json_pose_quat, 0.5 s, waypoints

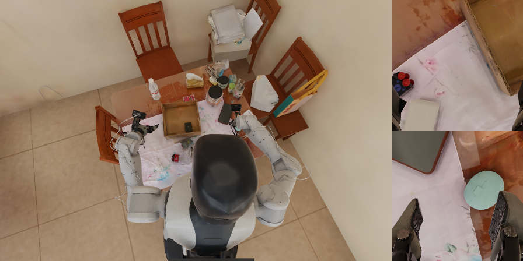R 503 -223 69, 34 4 -94, 10 -100 -1, 74. L 455 344 192, 77 -21 -60, -26 -96 0, 120. Camera 35 58 1255, 33 -1 -94, 1 -100 1
{"right": {"position": [0.503, -0.223, 0.069], "rotation": [0.011, -0.983, -0.047, -0.175], "gripper": 0.074}, "left": {"position": [0.455, 0.344, 0.192], "rotation": [0.058, 0.886, -0.119, 0.444], "gripper": 0.120}}

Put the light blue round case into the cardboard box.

{"right": {"position": [0.504, -0.260, 0.060], "rotation": [0.007, -0.984, -0.044, -0.173], "gripper": 0.075}}
